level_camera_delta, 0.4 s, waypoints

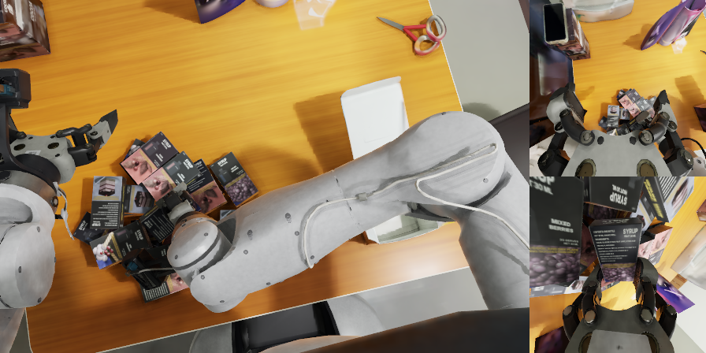R -149 803 90, -33 85 40, -53 -52 67, 56. L -265 579 185, -3 61 79, 100 -1 5, 121. Camera 881, 0 98 18, 100 0 0

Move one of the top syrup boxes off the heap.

R534465542481517495485 L500500500500500500500
